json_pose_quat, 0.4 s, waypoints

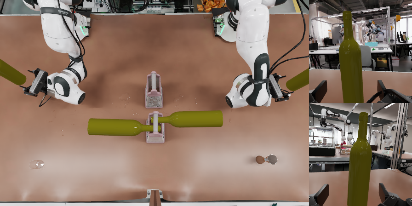R 391 -697 147, -35 -94 0, -93 35 8, 89. L 437 729 156, -28 96 0, 96 28 -7, 89. Camera 832 8 1061, -31 0 -95, 1 100 0
{"right": {"position": [0.391, -0.697, 0.147], "rotation": [0.597, 0.427, -0.563, 0.380], "gripper": 0.089}, "left": {"position": [0.437, 0.729, 0.156], "rotation": [0.580, -0.443, -0.549, -0.406], "gripper": 0.089}}

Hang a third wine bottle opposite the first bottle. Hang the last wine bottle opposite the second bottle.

{"right": {"position": [0.377, -0.731, 0.142], "rotation": [0.592, 0.388, -0.590, 0.388]}, "left": {"position": [0.418, 0.768, 0.143], "rotation": [0.584, -0.405, -0.578, -0.402]}}
